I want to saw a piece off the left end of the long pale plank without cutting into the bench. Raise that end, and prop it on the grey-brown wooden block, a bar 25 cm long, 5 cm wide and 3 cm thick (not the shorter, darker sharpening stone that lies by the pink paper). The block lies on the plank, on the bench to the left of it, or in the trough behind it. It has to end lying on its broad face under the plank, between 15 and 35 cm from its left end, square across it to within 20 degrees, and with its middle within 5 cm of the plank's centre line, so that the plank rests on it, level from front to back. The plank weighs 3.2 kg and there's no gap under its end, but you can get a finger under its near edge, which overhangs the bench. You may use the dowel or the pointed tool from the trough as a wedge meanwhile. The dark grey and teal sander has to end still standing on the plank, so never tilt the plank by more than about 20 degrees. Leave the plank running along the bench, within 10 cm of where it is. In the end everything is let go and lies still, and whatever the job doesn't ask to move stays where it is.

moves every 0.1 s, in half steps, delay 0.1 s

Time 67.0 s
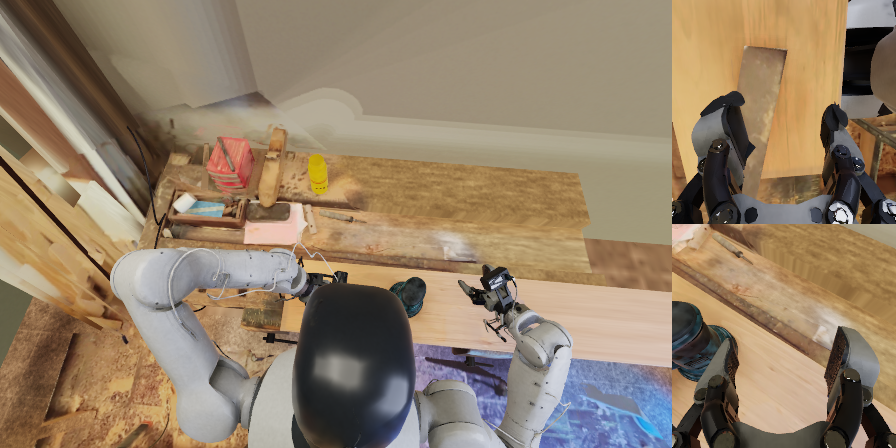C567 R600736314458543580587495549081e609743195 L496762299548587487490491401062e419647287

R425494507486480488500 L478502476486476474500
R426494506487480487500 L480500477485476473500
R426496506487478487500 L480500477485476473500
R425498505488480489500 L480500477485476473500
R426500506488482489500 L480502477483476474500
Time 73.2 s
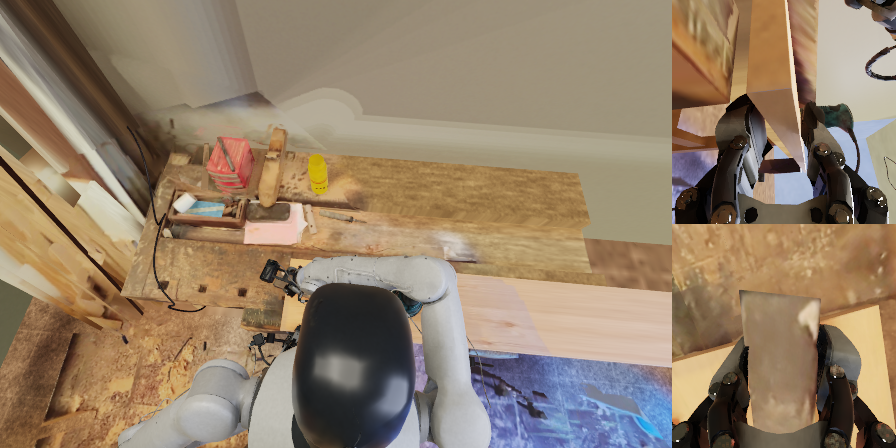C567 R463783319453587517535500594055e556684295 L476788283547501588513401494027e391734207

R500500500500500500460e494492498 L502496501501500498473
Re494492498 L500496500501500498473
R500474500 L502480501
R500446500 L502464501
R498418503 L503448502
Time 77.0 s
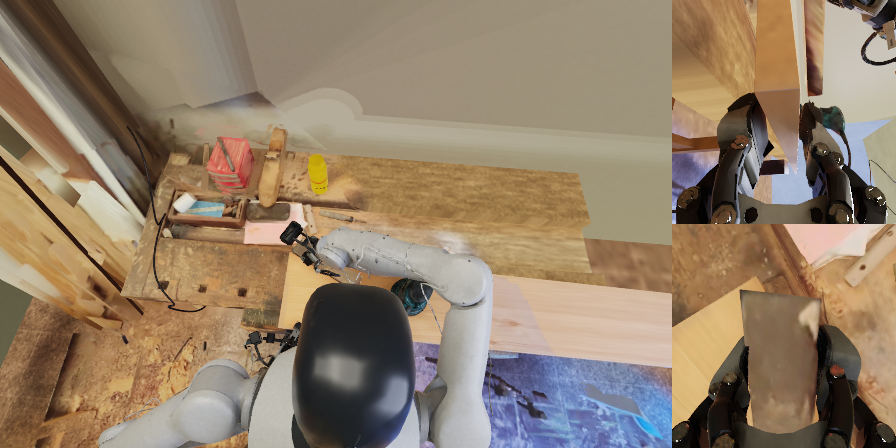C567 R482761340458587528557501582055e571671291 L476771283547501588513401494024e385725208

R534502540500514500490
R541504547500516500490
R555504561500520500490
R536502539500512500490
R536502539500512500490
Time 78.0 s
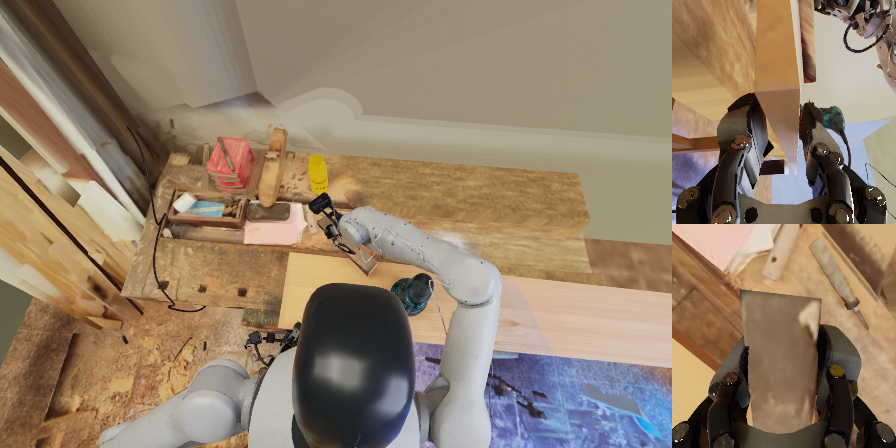C567 R501761362467586538575500566055e577674292 L476771283547501588512401494024e385725208

R555504558498520499490
R535502541500512500490e507520504
R535502538500512500490e507520504
R541502547500516500490
R552500559500520500490
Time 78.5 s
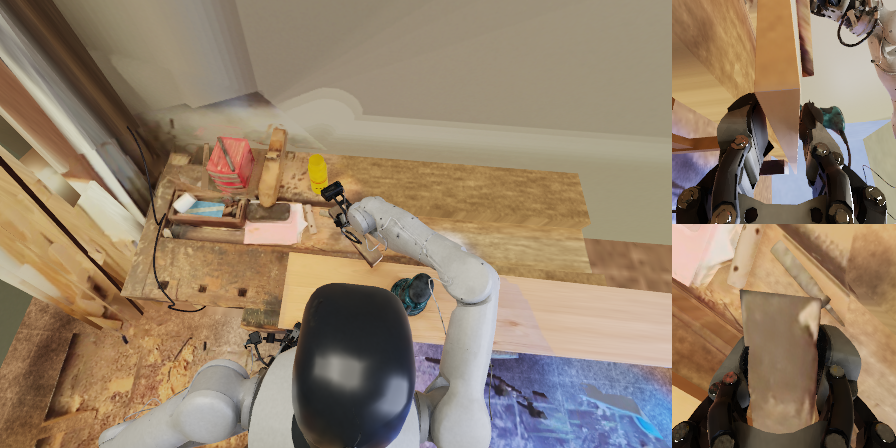C567 R511762373472587541583500556055e577678293 L476771283547501588512401494024e385725208

R535502538500514500490
R530508537500514500490
R538512545500516500490
R551512556500520500490
R531508536500514500490
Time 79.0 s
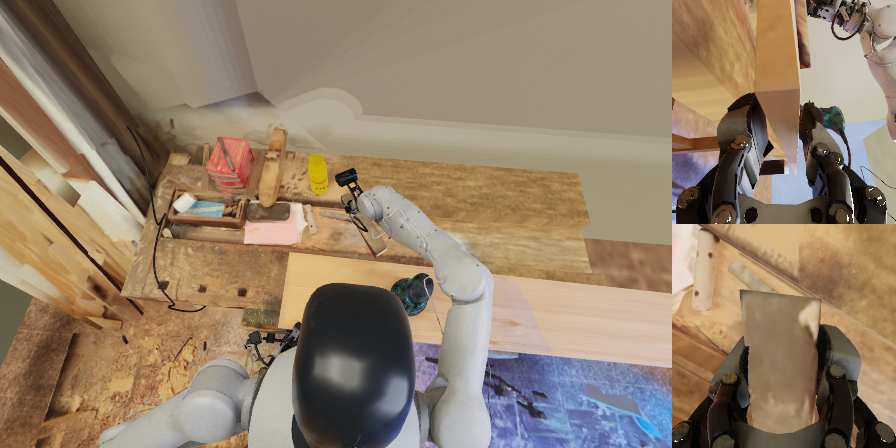C567 R522763385478586545590500543055e576683294 L476771283547501588512401494024e385725208

R515534520500506500490
R508560513
R515578513498504499490
R511578505
R501578496e478534504
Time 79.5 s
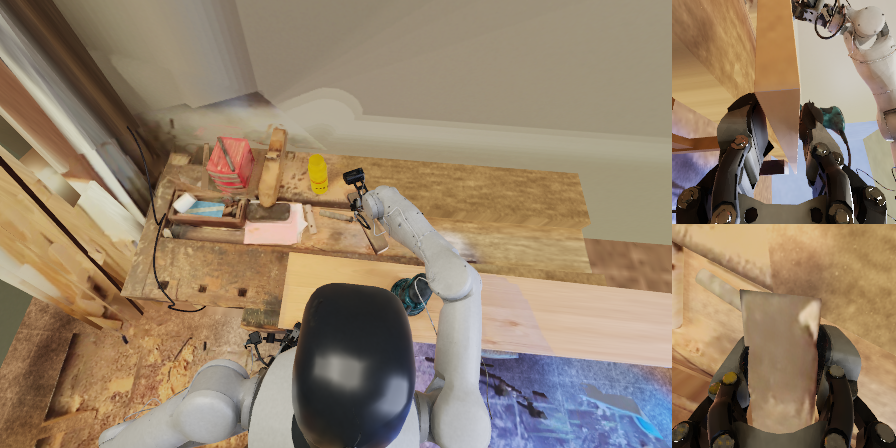C567 R527774391480586547593501538055e573690296 L476771283547501588512401494024e385725208

R498578489e476530503
R500550464499512497490
R500524440499524497490
R492508437498518499490
R489502437499518502490
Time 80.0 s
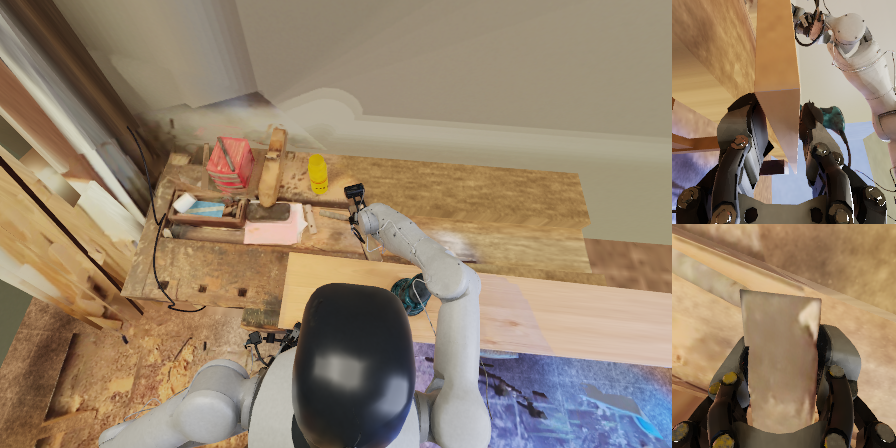C567 R527787383487587548596500527055e574693296 L476771283547501588512401494024e385725208

R495500432499524502490
R491500441499516502490e515476496
R490500443500514500490e511478495
R501498438501520498490
R494502423499522502490
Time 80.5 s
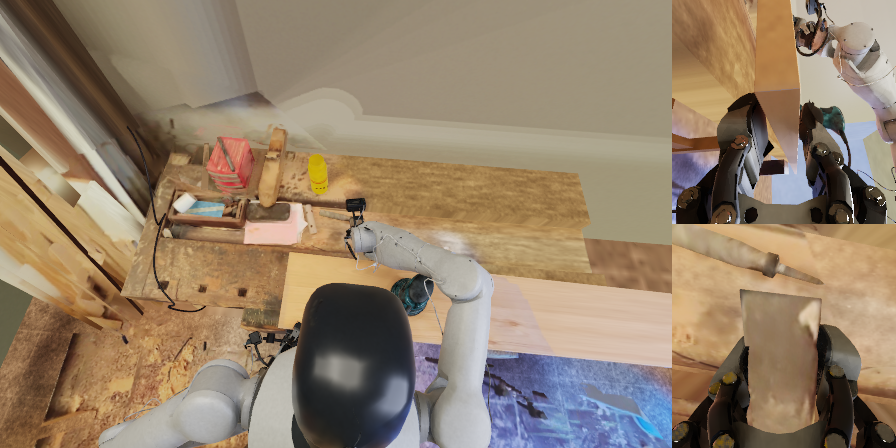C567 R527787368496586550600500509055e579688294 L476771283547501588512401494024e385725208

R494502426499522502490e515498496
R491508446499514502490e498492499
R495510468498506499490
R499506487501502498518
R496506492500500500518
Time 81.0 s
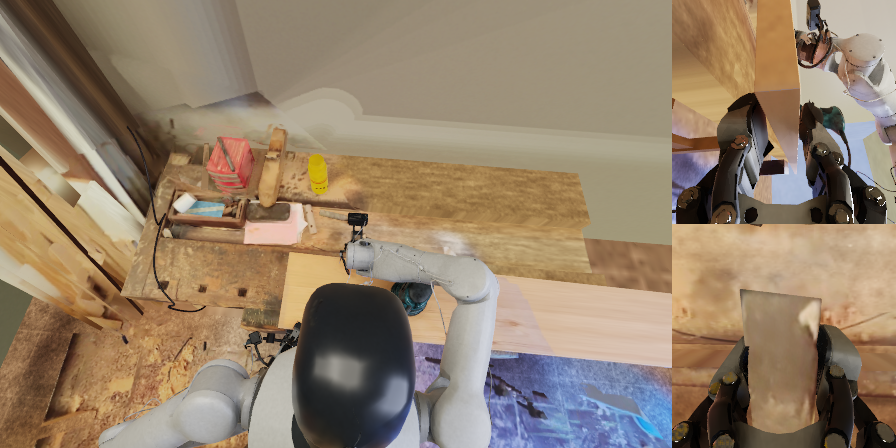C567 R526788356502586551600500495055e582688294 L476771283547501588512401494024e385725208

R498504496497500501516
hold
hold
hold
hold
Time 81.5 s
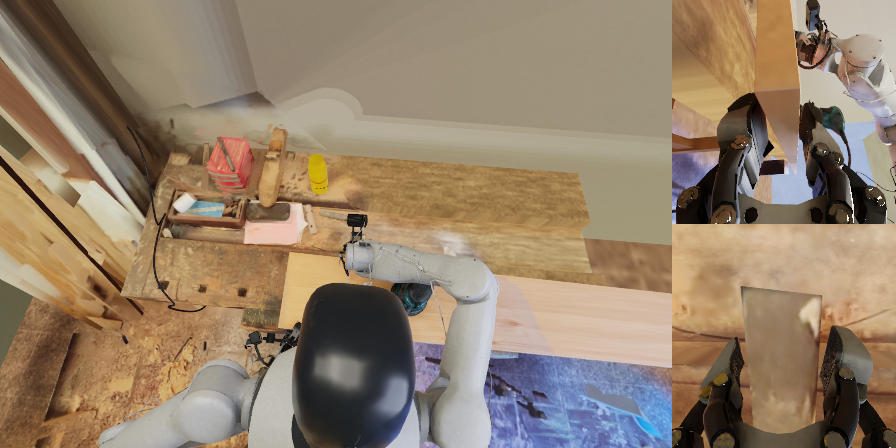C567 R526788355502587550600501495071e581687294 L476771283547501588512401494024e385725208

R501472513501500498500
R501444527
R501440556506500499460e466440497
R498456571506500502460e451452501
R505470568507500497460
R505492568504502498460
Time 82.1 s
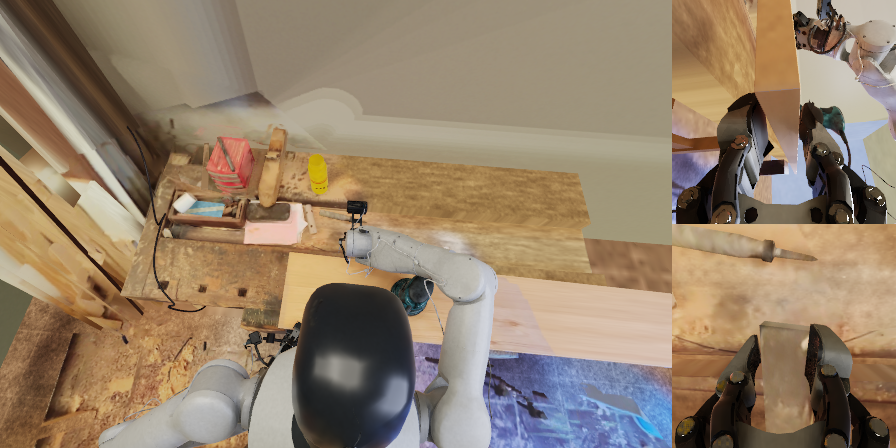C567 R525779365502586551600501495035e575680294 L476771283547501588512401494024e385725208

R499514569503500499471
R501524563503500499487
R502544530496502499500e460530509
R500562500491502499500e467532507
R500546464484500499500
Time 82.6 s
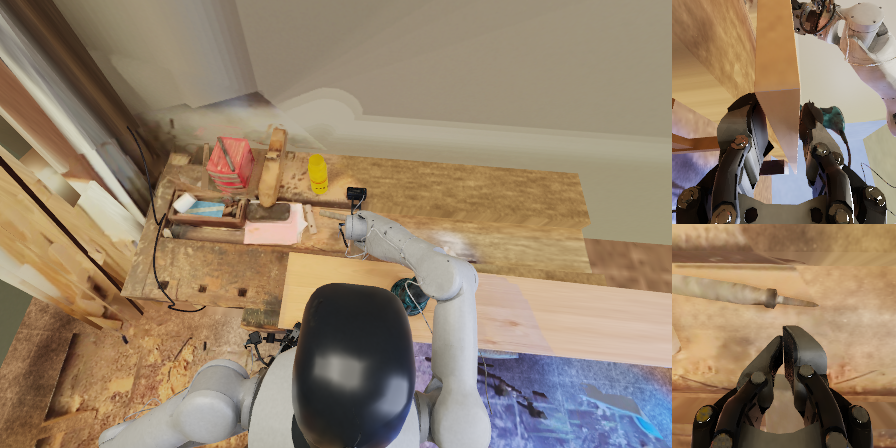C567 R525784378502586552600501494000e567684296 L476771283547501588512401494024e385725208

R499520441477500502500
R497500436476500500500
R497496436476500500500
R494498433476500503500
R496498435476500503500
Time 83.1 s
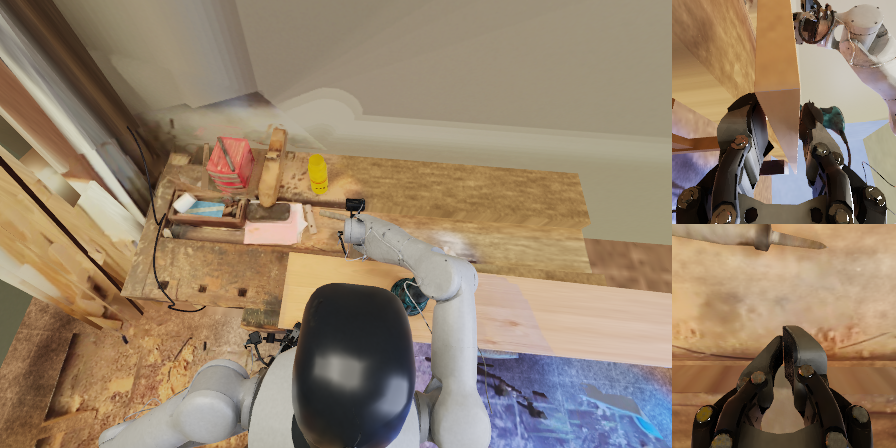C567 R525788364502594534600500495000e566682295 L476771283547501588512401494024e385725208

R497500436477500502500e497476493
R497498440477500502500e494476494
R499500451481498499500
R498500460486500500500
R498498467488500499500
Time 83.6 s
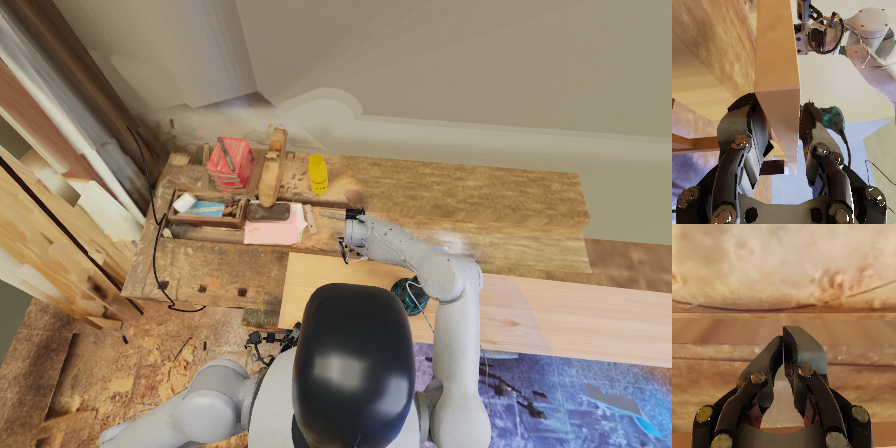C567 R524788350501599517600500494000e567678294 L476771283547501588512401494024e385725208

R498498470487500501500
R499472504494500501540
R504446534500500500540
R508414553507500500540
R508400549510500499540
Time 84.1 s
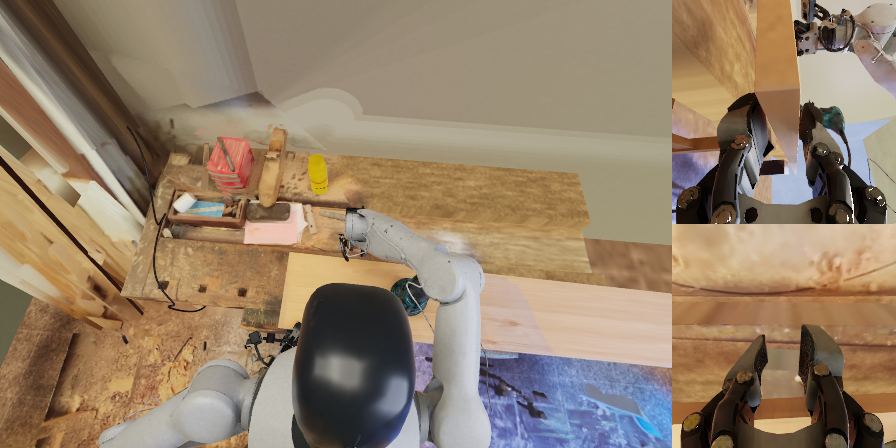C567 R524781350500599511600500494035e566674293 L476771283547501588512401494024e385725208

R508394546510500499540
R508392546510500499540
R504434529507500500535
R501474513504500501522
R498500499500500500509
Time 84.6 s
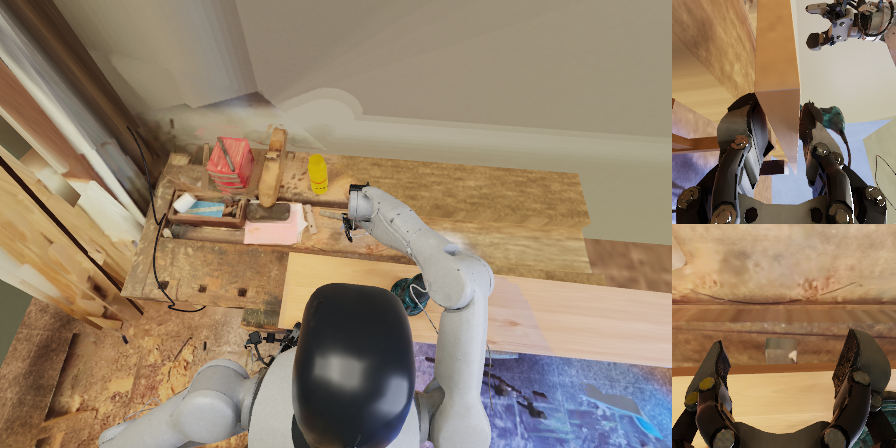C567 R526761359501598518600500494099e565665289 L476771283547501588512401494024e385725208

hold
hold
hold
L500514500
L498528499
L498538496
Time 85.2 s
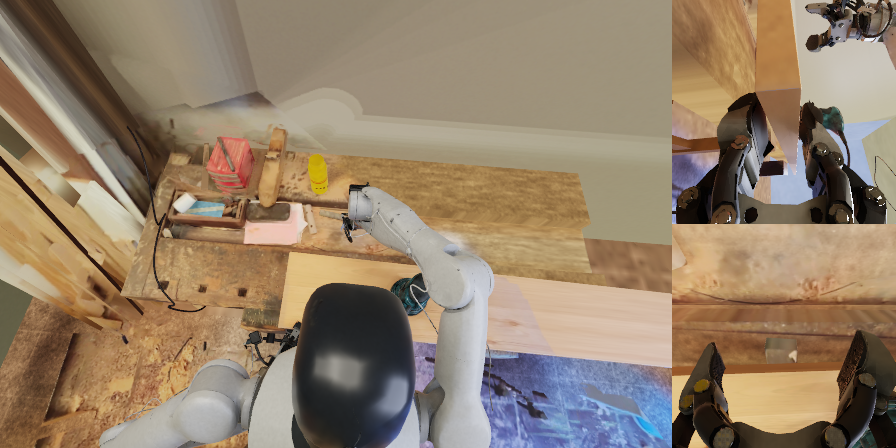C567 R526761359501598518600500494104e565665289 L476772284546500589512401493024e385726208

L498540496
L499534497
L499528497
L501518496498502503537
L501514496498502503537
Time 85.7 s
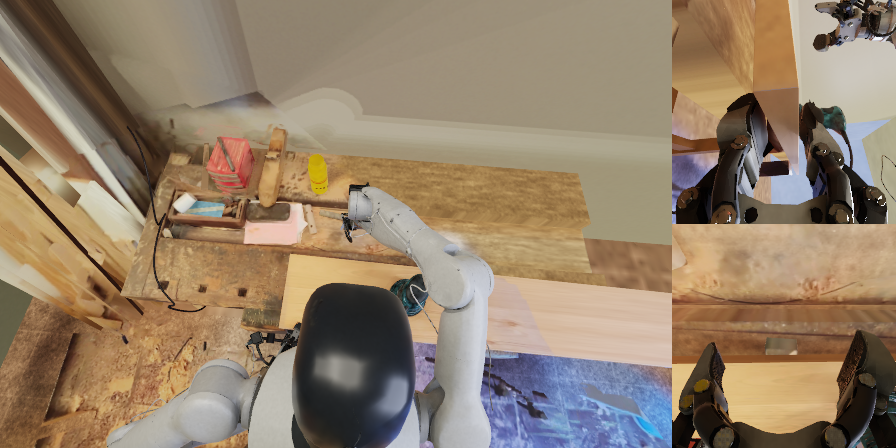C567 R526761359501598518600500494104e565665289 L476777284547499589512401493028e387729207

L499512494499502502531
L492526494492498504511
L488534492491498506500
L489532491491498506500
L494524491494500506500
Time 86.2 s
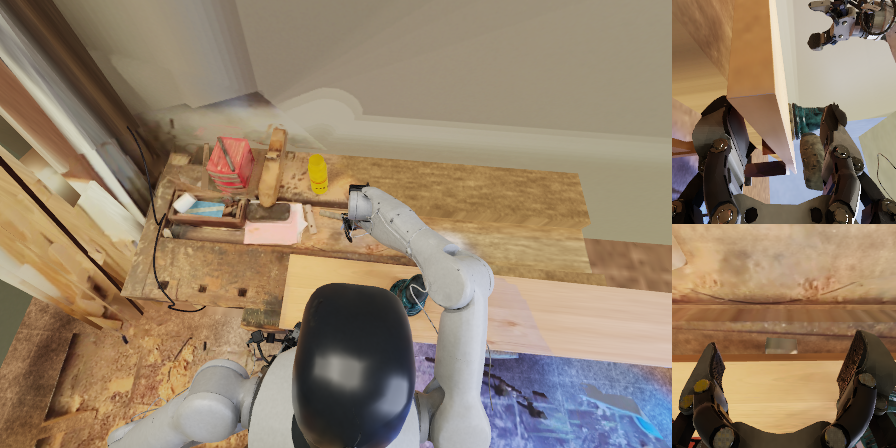C567 R526761359501598518600500494104e565665289 L477776284547497588511401491061e387729208

L496516495
L480510472497506501500
L462504448500512500500
L469506460499510502500
L467486463498510503524
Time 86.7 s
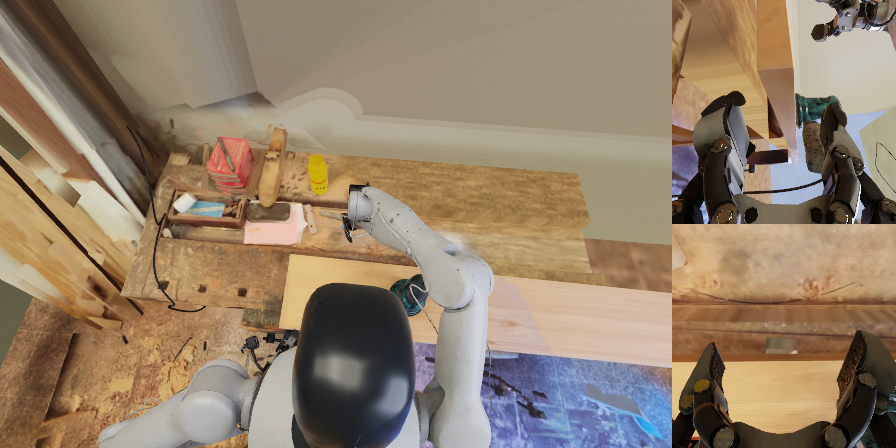C567 R526761359501598518600500494104e565665289 L472778278552499586511401492061e383723210

L455458455499510502524
L455428463499508502516
L466408479
L484438492
L498480496
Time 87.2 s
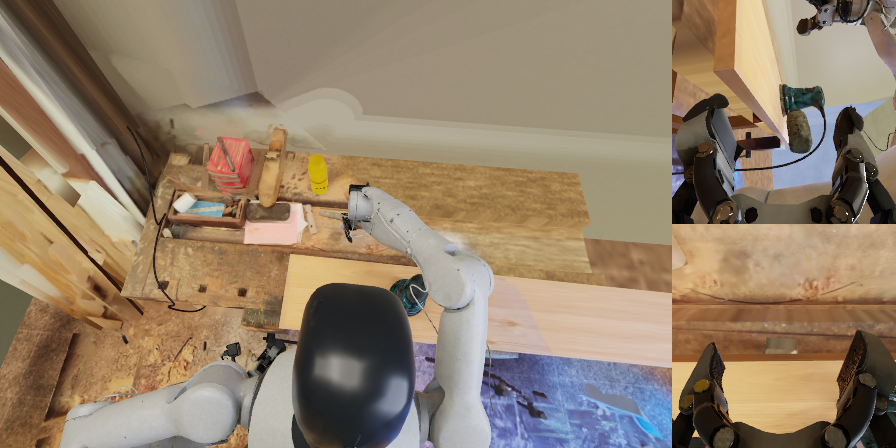C567 R526761359501598518600500494104e565665289 L463764271556500583512401492084e374707219

hold
hold
hold
hold
hold
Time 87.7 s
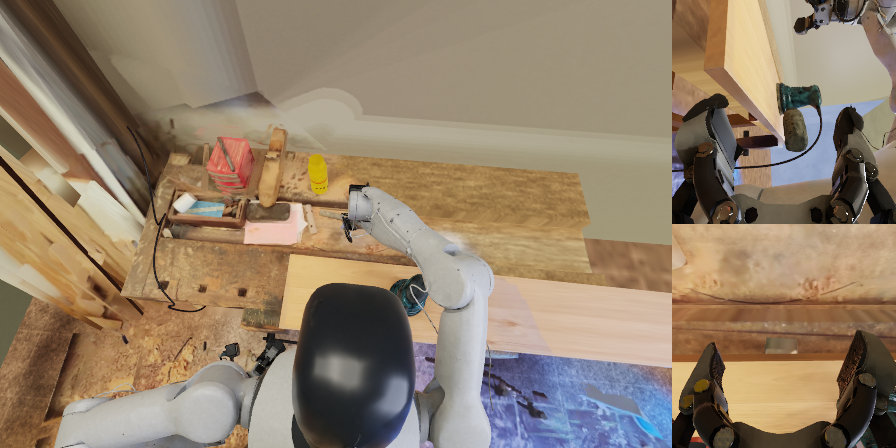C567 R526761359501598518600500494104e565665289 L463763270557500582512401492084e373705221

hold
hold
hold
hold
hold
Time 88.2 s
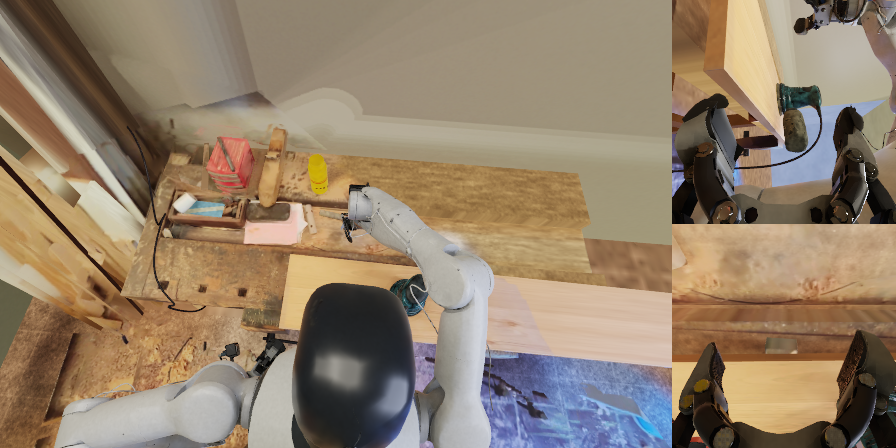C567 R526761359501598518600500494104e565665289 L463763271557500582512401492084e373705221

hold
hold
hold
hold
hold
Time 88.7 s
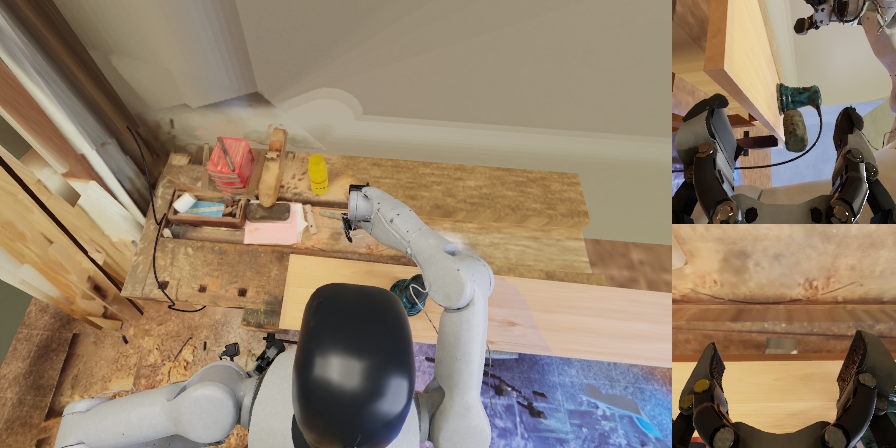C567 R526761359501598518600500494104e565665289 L463763271557500582512401492084e373705221

done
